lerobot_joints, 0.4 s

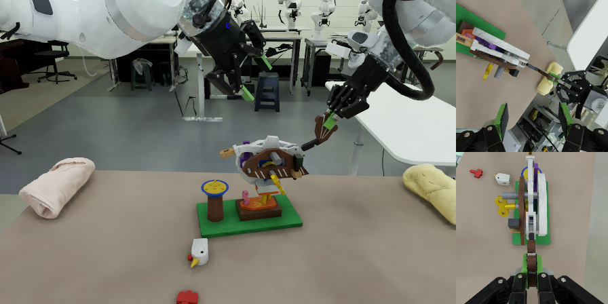R joints 39 23 -45 -82 50 86 -110, 614 -211 259, -14 59 -79, 97 25 1, 11. L joints -47 -3 11 -105 -24 139 -68, 535 -32 373, 36 -56 -75, 59 -48 65, 70. Camera -112 2 541, 89 4 -45, 4 -100 0
{"right_j1.pos": 39.0, "right_j2.pos": 22.9, "right_j3.pos": -44.8, "right_j4.pos": -82.2, "right_j5.pos": 49.8, "right_j6.pos": 86.4, "right_j7.pos": -109.7, "right_grip.pos": 13, "left_j1.pos": -47.1, "left_j2.pos": -3.4, "left_j3.pos": 11.3, "left_j4.pos": -105.1, "left_j5.pos": -23.6, "left_j6.pos": 139.3, "left_j7.pos": -68.4, "left_grip.pos": 80}

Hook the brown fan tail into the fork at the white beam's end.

{"right_j1.pos": 40.7, "right_j2.pos": 21.9, "right_j3.pos": -44.4, "right_j4.pos": -84.3, "right_j5.pos": 49.4, "right_j6.pos": 88.5, "right_j7.pos": -109.2, "right_grip.pos": 0, "left_j1.pos": -47.1, "left_j2.pos": -3.4, "left_j3.pos": 11.3, "left_j4.pos": -105.1, "left_j5.pos": -23.6, "left_j6.pos": 139.3, "left_j7.pos": -68.4, "left_grip.pos": 80}
